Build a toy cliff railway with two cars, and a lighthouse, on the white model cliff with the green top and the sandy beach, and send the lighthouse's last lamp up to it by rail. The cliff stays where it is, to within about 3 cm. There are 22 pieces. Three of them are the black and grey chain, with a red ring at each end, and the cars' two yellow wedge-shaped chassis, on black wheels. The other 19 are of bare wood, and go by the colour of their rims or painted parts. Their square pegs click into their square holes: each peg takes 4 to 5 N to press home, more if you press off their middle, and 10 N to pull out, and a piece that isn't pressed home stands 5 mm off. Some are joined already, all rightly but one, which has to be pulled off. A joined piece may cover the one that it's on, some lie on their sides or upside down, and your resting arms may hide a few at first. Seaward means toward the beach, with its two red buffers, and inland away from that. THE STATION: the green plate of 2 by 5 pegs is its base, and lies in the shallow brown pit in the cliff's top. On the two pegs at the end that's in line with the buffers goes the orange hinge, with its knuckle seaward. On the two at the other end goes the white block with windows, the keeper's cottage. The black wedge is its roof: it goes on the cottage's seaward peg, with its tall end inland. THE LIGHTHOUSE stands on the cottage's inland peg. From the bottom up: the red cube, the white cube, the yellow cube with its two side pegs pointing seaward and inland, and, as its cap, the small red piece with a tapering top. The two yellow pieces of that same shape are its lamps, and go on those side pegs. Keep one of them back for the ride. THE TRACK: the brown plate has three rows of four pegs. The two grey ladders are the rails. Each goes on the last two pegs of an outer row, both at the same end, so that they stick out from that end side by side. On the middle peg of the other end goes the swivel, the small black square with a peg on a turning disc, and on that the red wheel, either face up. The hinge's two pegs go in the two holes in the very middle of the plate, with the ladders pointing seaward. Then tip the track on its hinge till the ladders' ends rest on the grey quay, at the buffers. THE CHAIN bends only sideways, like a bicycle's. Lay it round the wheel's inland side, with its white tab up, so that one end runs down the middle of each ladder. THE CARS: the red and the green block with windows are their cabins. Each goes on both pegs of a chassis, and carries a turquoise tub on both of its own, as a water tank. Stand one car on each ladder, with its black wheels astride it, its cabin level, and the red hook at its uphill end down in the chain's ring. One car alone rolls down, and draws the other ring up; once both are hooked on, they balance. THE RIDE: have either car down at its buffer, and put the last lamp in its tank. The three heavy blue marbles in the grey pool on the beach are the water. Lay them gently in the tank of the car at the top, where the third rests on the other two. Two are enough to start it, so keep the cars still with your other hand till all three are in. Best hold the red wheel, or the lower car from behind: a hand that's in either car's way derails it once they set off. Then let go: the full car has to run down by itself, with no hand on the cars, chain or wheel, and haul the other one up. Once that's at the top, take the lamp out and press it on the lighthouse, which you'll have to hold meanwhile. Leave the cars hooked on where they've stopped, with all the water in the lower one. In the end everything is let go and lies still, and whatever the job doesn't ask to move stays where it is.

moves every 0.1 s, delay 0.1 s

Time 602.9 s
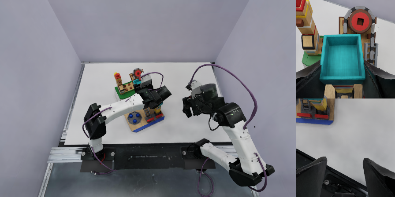C559 R554665341466572561587500549056 L488670381456517588589496545052

L501503500
L501503500
L501502500
L501502500
L501502500
L501502500
L501503500
L501503501
L502505501499500501490
L502507501
L503510502498500503490
L504513503498500503490
L504513503498500504490
L505516503497500504490
L506519504497500505490
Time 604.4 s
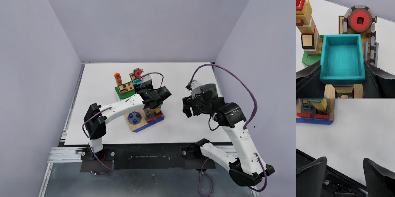C559 R554665341466572561587500549056 L488671381456517588589496545052

L506519504497500505490
L506519504497500505490
L505518503497500505490
L505517503497500504490
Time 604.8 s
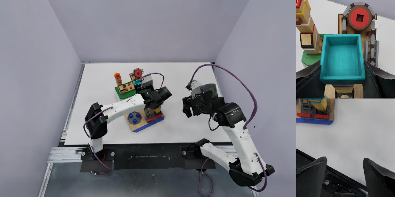C559 R554665341466572561587500549056 L489672381456518588589498545052

L504516503497500504490
L504516503498500504490
L504514503498500504490
L504514502498500504490
